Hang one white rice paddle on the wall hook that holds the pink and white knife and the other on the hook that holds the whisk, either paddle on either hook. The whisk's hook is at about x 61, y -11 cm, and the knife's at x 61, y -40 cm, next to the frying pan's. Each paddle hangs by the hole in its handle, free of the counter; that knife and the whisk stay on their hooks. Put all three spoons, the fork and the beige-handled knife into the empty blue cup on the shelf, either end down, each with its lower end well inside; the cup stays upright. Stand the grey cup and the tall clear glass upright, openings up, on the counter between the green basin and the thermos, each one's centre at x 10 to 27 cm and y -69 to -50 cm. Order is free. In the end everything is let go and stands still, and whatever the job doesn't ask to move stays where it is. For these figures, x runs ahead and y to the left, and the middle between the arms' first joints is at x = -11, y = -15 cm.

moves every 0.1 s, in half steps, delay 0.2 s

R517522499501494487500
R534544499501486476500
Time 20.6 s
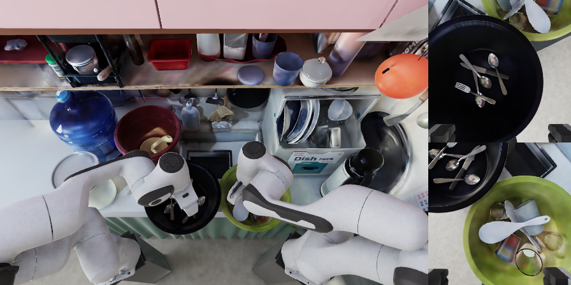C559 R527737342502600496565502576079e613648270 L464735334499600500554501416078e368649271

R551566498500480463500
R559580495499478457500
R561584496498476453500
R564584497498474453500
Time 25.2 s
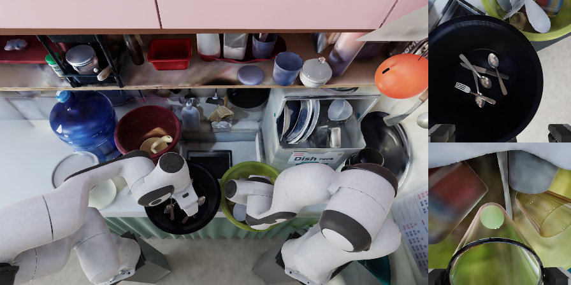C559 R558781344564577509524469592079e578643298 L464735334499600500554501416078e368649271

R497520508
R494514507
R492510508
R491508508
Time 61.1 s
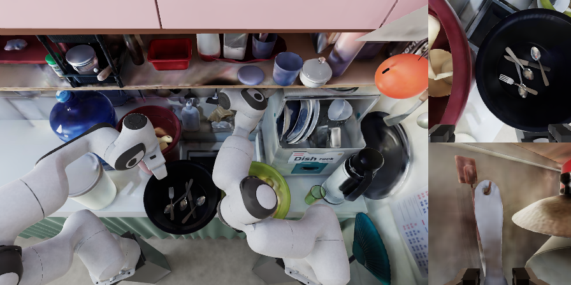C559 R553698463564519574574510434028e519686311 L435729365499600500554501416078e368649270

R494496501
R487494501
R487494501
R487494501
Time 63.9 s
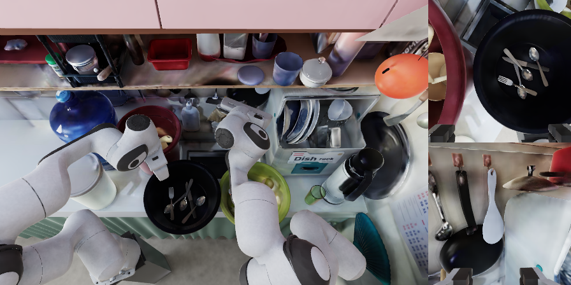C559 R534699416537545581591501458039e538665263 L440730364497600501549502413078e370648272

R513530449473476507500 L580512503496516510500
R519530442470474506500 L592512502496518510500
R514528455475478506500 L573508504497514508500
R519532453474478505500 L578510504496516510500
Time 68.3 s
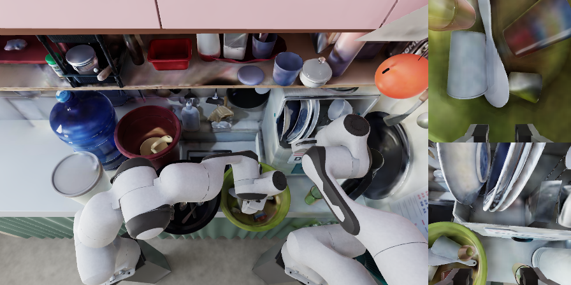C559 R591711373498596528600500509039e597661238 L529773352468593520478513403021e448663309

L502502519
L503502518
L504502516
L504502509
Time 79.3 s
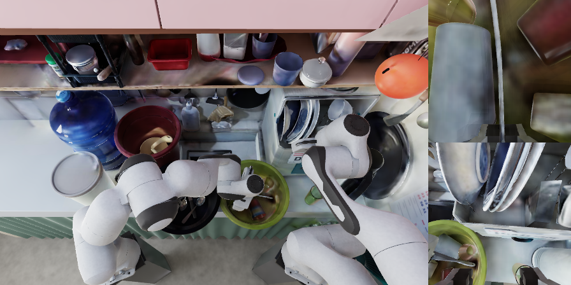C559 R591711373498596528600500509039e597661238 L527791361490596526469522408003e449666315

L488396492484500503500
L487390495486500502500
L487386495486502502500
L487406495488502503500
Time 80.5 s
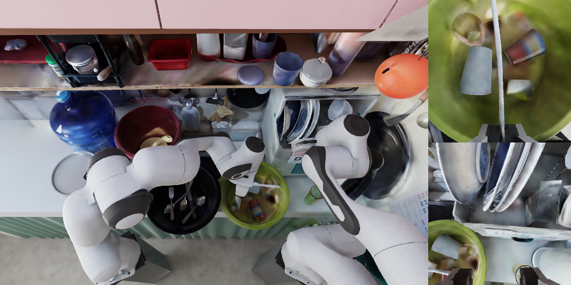C559 R591711373498596528600500509039e597661238 L526757362497600493482493402003e432654313

L460460513473462477500
R471502508503508507500 L457466507476464480500
R442506518506514515500 L458472505479468481500
R422510522508518518500 L461476501482472484500
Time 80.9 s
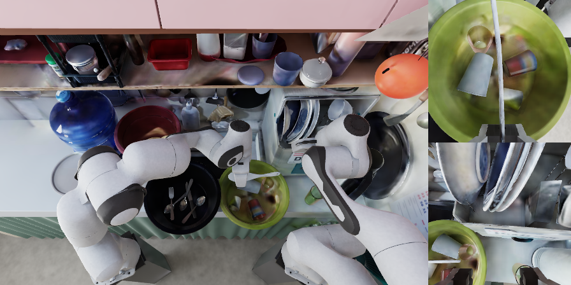C559 R590711373497596528600501509039e597660238 L524751365513597478499478403003e428652314

R407514526508522518500 L463476500483472485500
R399514528509522520500 L463476500483472485500
R399514528509522520500 L463478500483472485500
R399514528509522520500 L461478501483472485500
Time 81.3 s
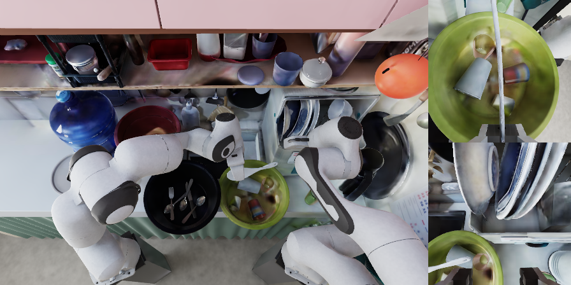C559 R579712376491594534600510499039e596659240 L522748367525592470510466406003e424650314

R397514529509524522500 L460478502481472486500
R401512527508522523500 L460478502481472486500
R398514526508522523500 L458478505481472486500
R396514527508522523500 L458478505481472486500
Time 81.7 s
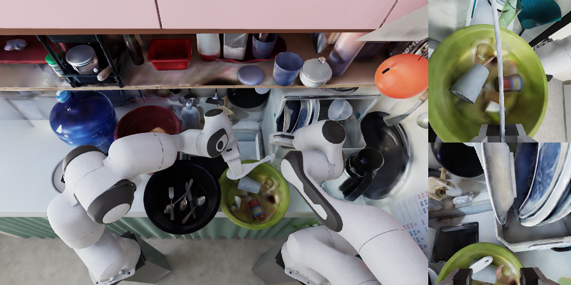C559 R566714380485590541597521489039e596657243 L520745369538585464518455412003e422649314

R398514526508522523500 L458480505484472487500
R394514527508522523500 L458480505482472488500
R392514528508522523500 L458478503481472486500
R396514527508522523500 L458480503482472488500
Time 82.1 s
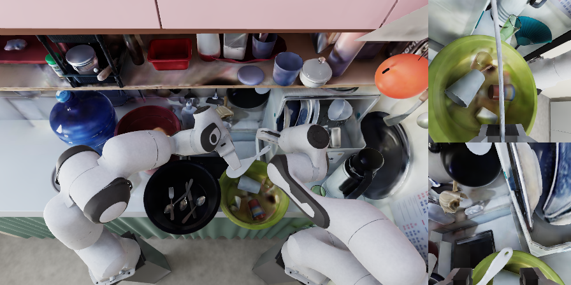C559 R555715384481586548593530481039e595653248 L519742371548579462524446419003e419648314

R396514527505520522500 L458480503482472488500
R401512527505518522500 L458482503483474490500
R407508526504516520500 L459486500485478491500
R417504524503514518500 L460488498486480493500
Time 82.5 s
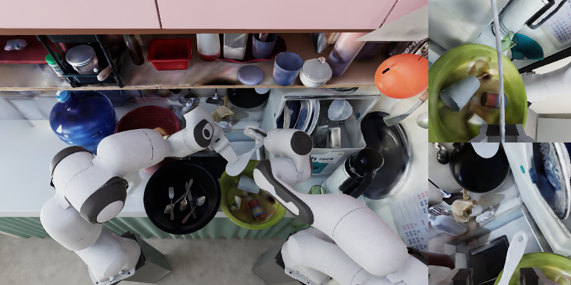C559 R541717387478580555587542473039e591649255 L517739373561569461529435430003e417647313

R435502521501510513500 L464492496490484496500
R458500518499506509500 L464490496486480493500
R473498514498504505500 L462486499485478491500
R481496510 L459486500483476490500
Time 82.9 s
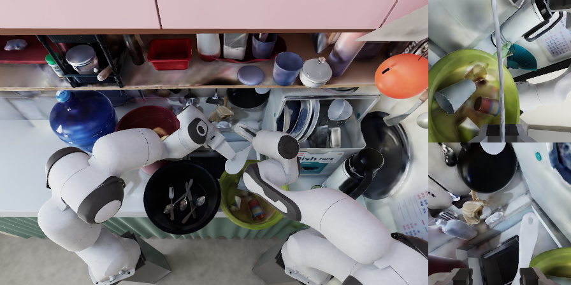C559 R533719389476578559582548469039e588647260 L515737374567563462531429437003e415647312

R482496508 L460490498489482494500
R481494506 L460492498489482494500
R481496506 L464490496487482495500
R484496504 L464490496486480493500
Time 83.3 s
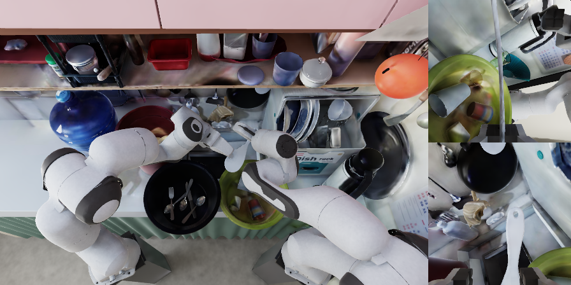C559 R532718390476578559581549468039e587647261 L514734376575556464532423445003e414646311

R489500505 L462490497483478492500
R494500502 L464494496487482495500
L466498491493488499500
L469500489496494502500
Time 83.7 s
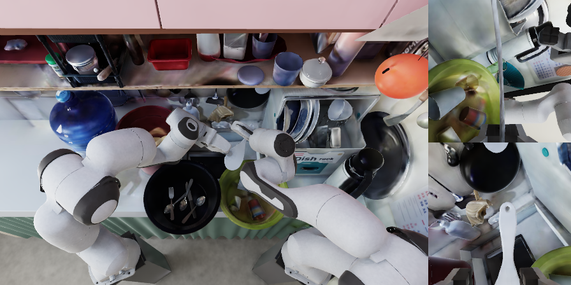C559 R530718391476578558581549468039e586646262 L513732377581549467531417454003e413646311

L470502487
R503500497 L473502488
R503500497 L473504488497496503500
R503500497 L476504489
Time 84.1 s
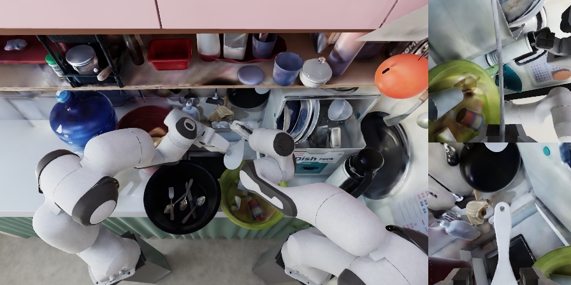C559 R530718391476578558581549468039e586646263 L512732377581548467531417455003e412645310

R503500497 L483502490
R503500497 L492500492
R503500497 L500498496
R503500497 L504498498
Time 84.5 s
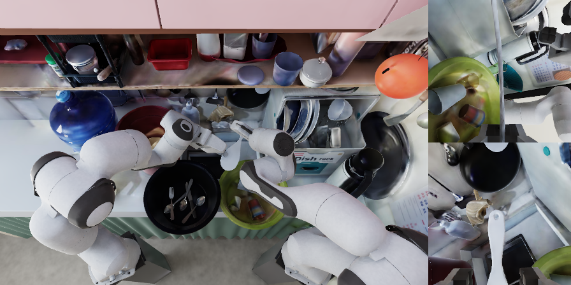C559 R530718391476578558581549468039e586646263 L508733376581549468533417456003e411645308

R503500497 L507500501
R503500497 L506502504
L504502505
L504502505
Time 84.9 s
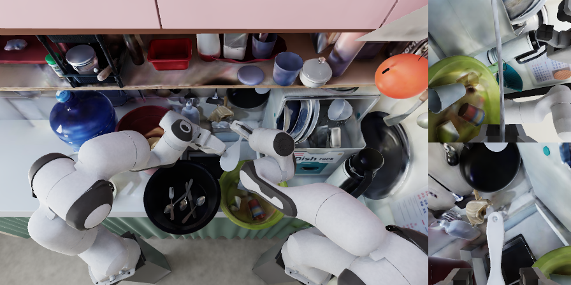C559 R530718391476578558581549468039e586646263 L508732375581549468533417456003e410644307

L504502505
L504502505
L504502505
L504502505
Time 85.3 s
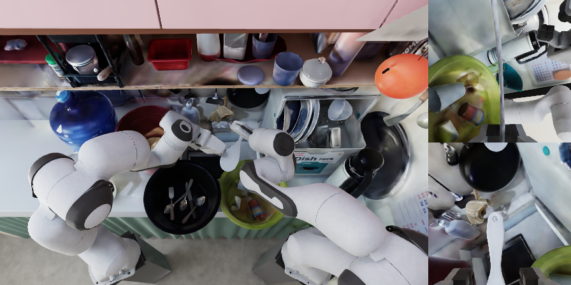C559 R530718391476578558581549468039e586646262 L508732375581549468533416456003e410644307

L504502505
L504502505
L504502505
L504502505
L502502504
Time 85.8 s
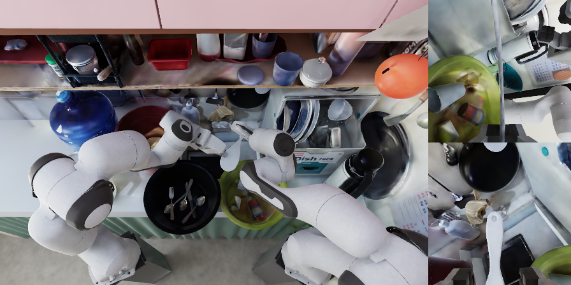C559 R530718391476578558581549468039e586646262 L508732376581549468533416456003e410645308

hold
hold
hold
hold
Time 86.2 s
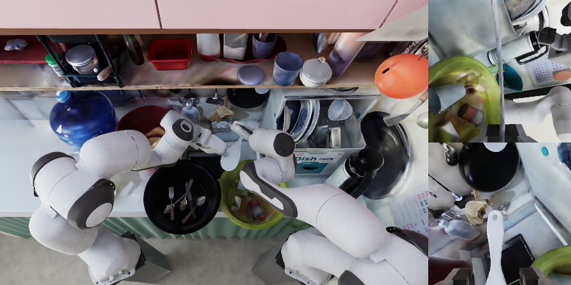C559 R530718391476578558581549468039e586646263 L509733376581549468533416456003e411645308

R494518516
R487534530503498501500
R487534530
R481544538
R480546541
R477544542
R479532537
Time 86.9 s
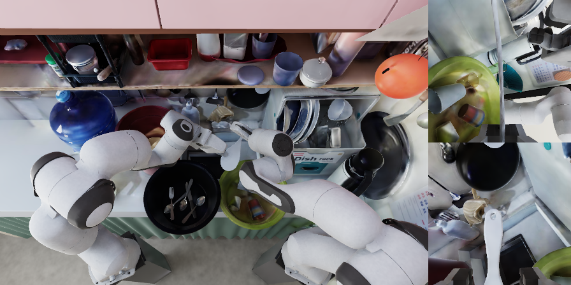C559 R530723393476578558581549468039e585645268 L509733376581549468533416456003e411645308

R477526538
R478520535
R477520534
R479516528
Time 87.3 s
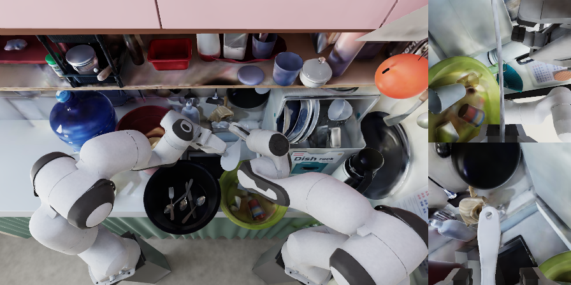C559 R529727396476578558581549468039e583643274 L509733376581549468533416456003e411645308

R480516526
R480514526
R481516528
R481516528
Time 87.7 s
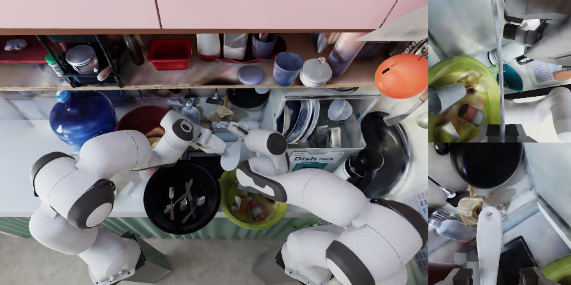C559 R528729398476578558582548469039e581643277 L509733376581549468533416456003e411645308

R482514525
R483510520
R482506519502500506500
R483502516504500505500
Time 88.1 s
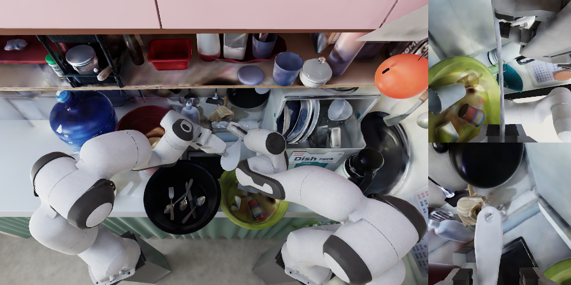C559 R528731399476578558582548469039e580642280 L509733376581549468533416456003e411645308

R485502515504500505500
R484502513
R486504513
R491504510
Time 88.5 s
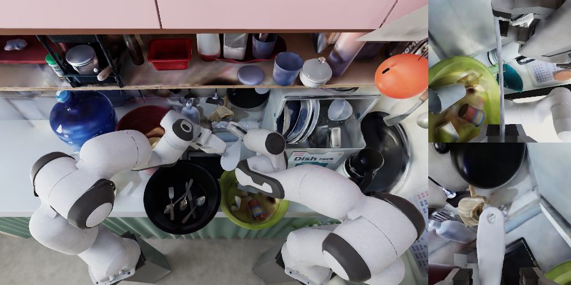C559 R527731400476577559582549470039e580642281 L509733376581549468533416456003e411645308

R495502509
R500502504
hold
hold
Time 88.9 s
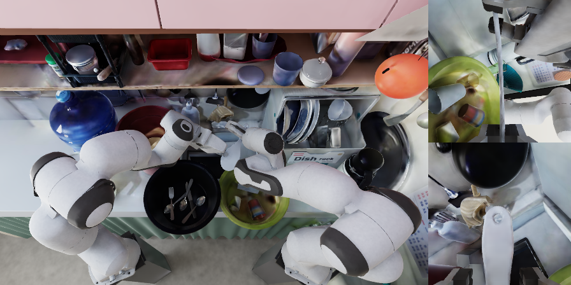C559 R526731401475577559581550470039e580642284 L509732376581549468533416456003e411645308

R500498496
R500498496
R503498497
R503498497
R503498497
R503496497
R503496497
R503498497500500500494
R503498497500500500494
R503500497500500500489
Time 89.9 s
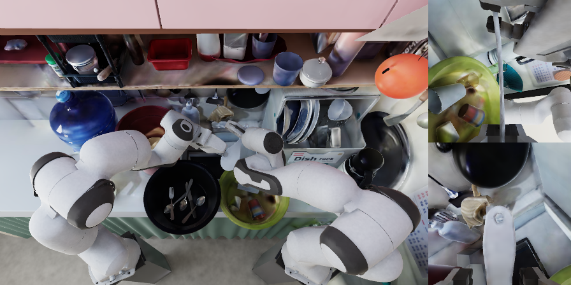C559 R525731401474576559581550470034e580642284 L509732376581549468533417456003e411645308

R503500497500500500489
R503500497498500501494
R503502497498500501489
R503502497498500501494
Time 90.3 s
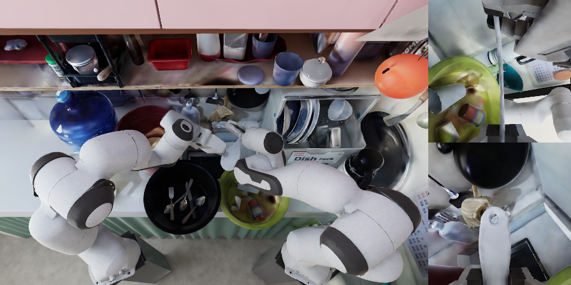C559 R525731402474576559581551470021e580642284 L509732376581549468533417456003e410645308

R503502497499500498494
R503502497499500498494
R501502497499500498504
hold
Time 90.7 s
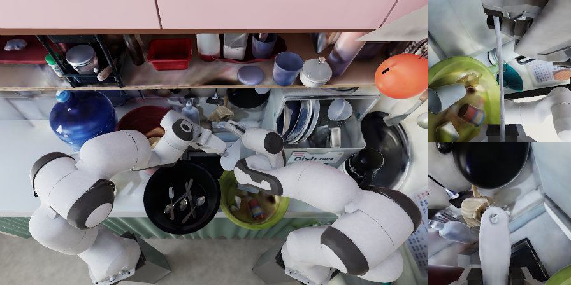C559 R526731401474576559581551470021e580642284 L509732376581549468533417456003e410645308

hold
L500500500500500500528
L498500501500500500528
L500500500500500500519
hold
R497496503
R498496505
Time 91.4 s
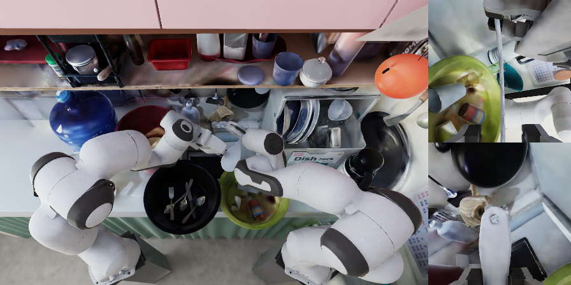C559 R526732401475577559581550470021e580642283 L509733376581549468533417456030e410645308

R498498505
R498498505
R497498503 L484490509
R497498503 L469482513
R497498503 L441472514501496506500
R497500503 L421468509498492512500
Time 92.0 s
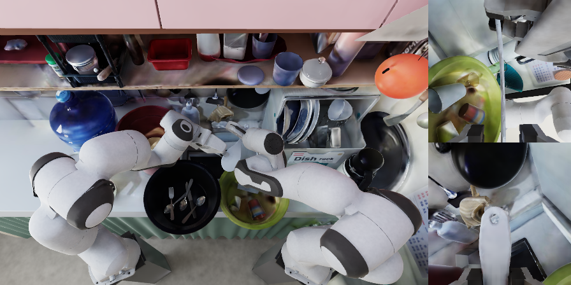C559 R526731401475577559581550470021e580642283 L508732377581550469534417456029e409644307

L433472500498494510500
L427476487496488517500
L422484479495484524500
L428490478495484524500
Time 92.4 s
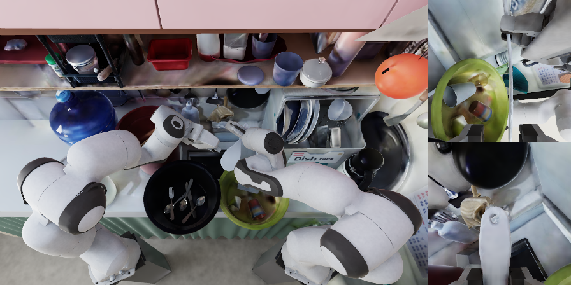C559 R526731401475577559581550470021e579642283 L498728380579555473541419457029e405643302

R503488527508498494500 L423490478498482525500
R507472553517496489500 L422492479498480527500
R508464570522496486500 L424494480498480527500
R502454582530496483500 L419494478498478531506
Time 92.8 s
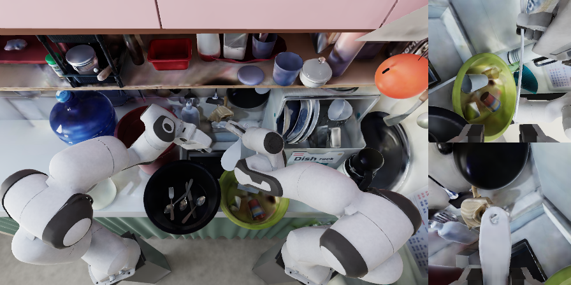C559 R526730403477576561583548472021e578643283 L487727378573565478555425463029e399642294

R493450586534494483500 L416496475499476533506
R488462568529494486500 L432498479499480529500
R475458563531492485500 L429500476500476530507
R465452561535492481500 L424502476500474535507
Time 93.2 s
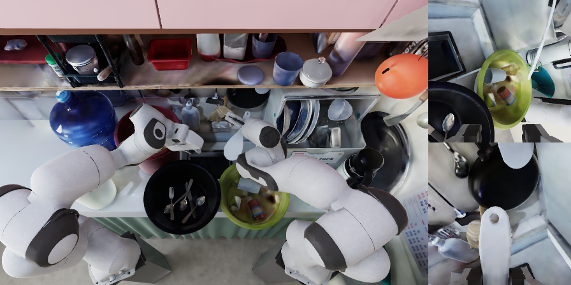C559 R527723415483569570588543479021e570644286 L475727376564575485570435470034e395642285

R452444562543490478500 L417506472499470539511
R448442557545492472500 L412508472498470542507
R444442552546494470500 L413508470499468544513
R440444547547494467500 L413510470499468544509
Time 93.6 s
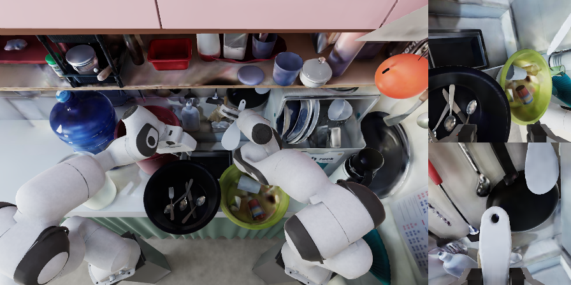C559 R521716424484558580592537491021e559647289 L463727374550586492584449481046e392643275

R436444549549494466500 L417510468497468545514
R434446550551494466500 L416510466497468545508
R455462537539498475500 L441506473496478532506
R458466533537498475500 L446506475497480529508
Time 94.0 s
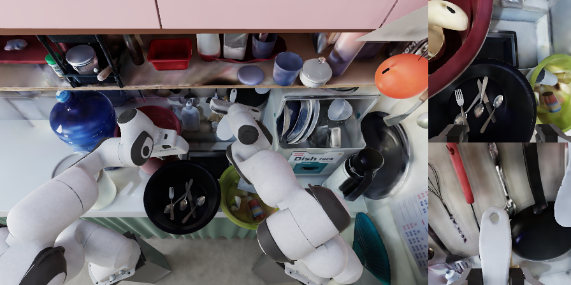C559 R512707431487543589597525501021e544655289 L450729371530595499595470496062e392645266

R461468530534498479500 L449506476496482528508
R459464531535496481500 L449508478496482528506
R469472524529496486500 L464504483495488519500
R473476522526496489500 L469504483496490517508
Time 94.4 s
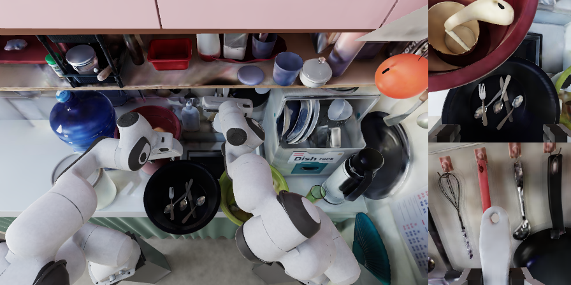C559 R506703436490532594599514505021e533664289 L442730368516599501598484506069e394647260

R476478519524498490500 L474502485496490517508
R475478517522496491500 L474502485496490517506
R476480515521496493500 L479502485497492514500
R477482512521496493500 L481502486497494512500
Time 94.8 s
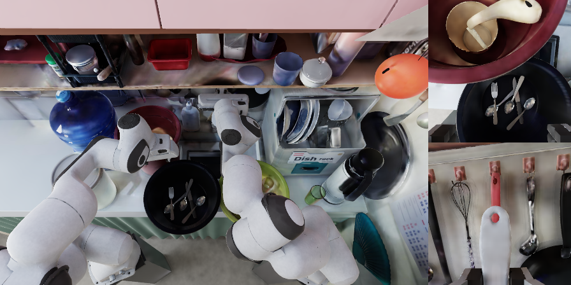C559 R503700439491525596599508507021e527670290 L437731367509600501599491512077e395648257

R479484511519496494500 L481502486497494512500
R479484511519496494500 L482502488497494512500
R479484511519496494500 L482500488497494512500
R484486509516496497500 L487500490497496508500
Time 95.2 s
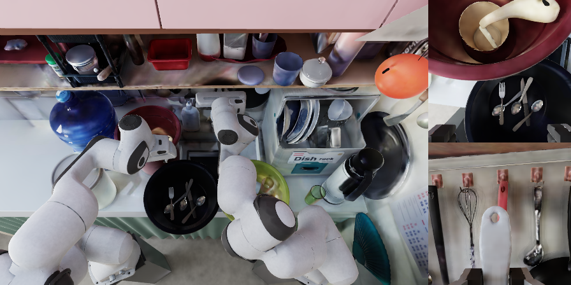C559 R501698440491521597600504508021e524674291 L435731366503600501599497516077e396649255

R489490505513498499500 L494500492498498505500
R492492501511498500500 L497500493
R494494501509496501500 L499500492
R494494501509496501500 L499500494
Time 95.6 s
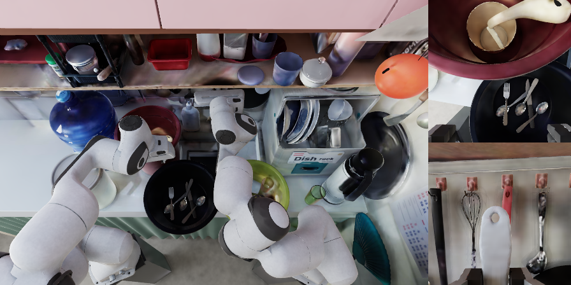C559 R500698441491518598600501509021e522677291 L433731366501600501598499518077e397649255

R494492501509496501500 L499498494
R496496500507498501500 L499498494
R496498500 L500498496
hold
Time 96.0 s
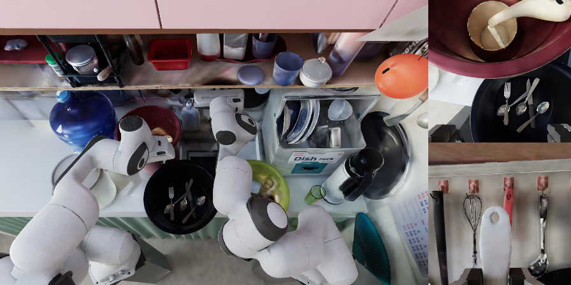C559 R499697441490516598600502510021e521678291 L433731365500600501598500518077e397650254

hold
hold
hold
hold
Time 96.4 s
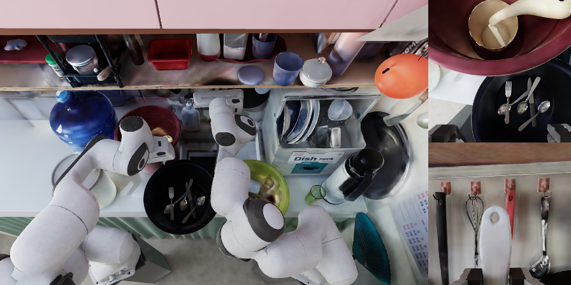C559 R499697441490514599599501510021e520680292 L433731365500600500598500518077e397650254

hold
R483488520
R464478539
R449470559
R445468569
R456474556
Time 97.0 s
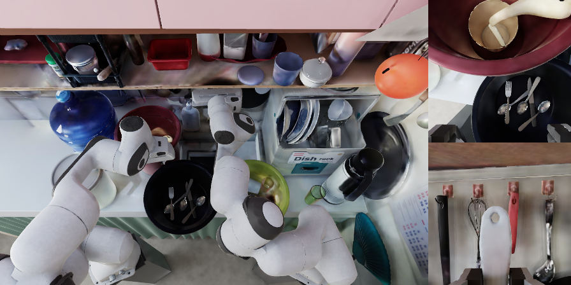C559 R495695445489513599599502511021e520680295 L433731365500600500598500518077e397650254

R458476550
R462478544
R463480540
R472484531
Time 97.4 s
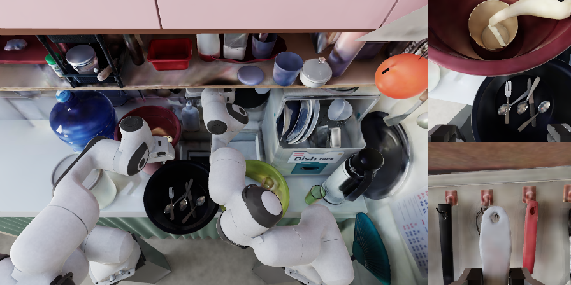C559 R489691452489512599599503511021e520681301 L433731365500600500598500518077e397650254

R478488531
R484492529
R488494527
R489494524
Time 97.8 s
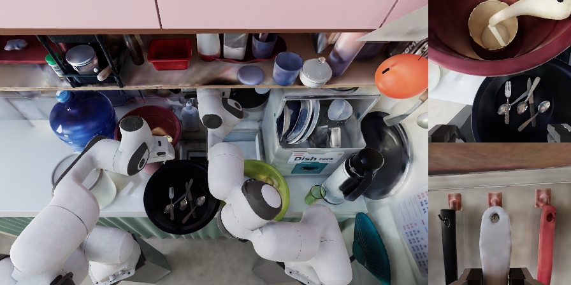C559 R486690457489513599599503511021e520682306 L433731365500600500598500518077e397650254

R492496523
R492496523498502494500
R494498522498502494500
R494498518498502494500
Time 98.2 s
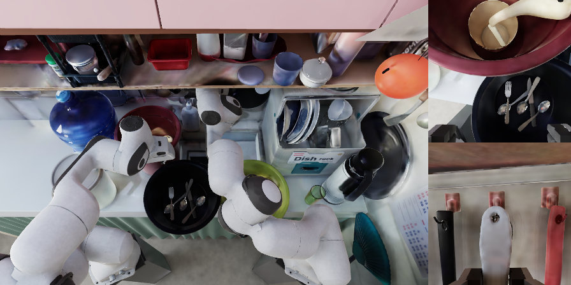C559 R485690460488513598599504511021e521682309 L433731365500600500598500518077e397650254

R495496513498504494500
R494496507498504494500
R495496504498504494500
R496496502498502494500
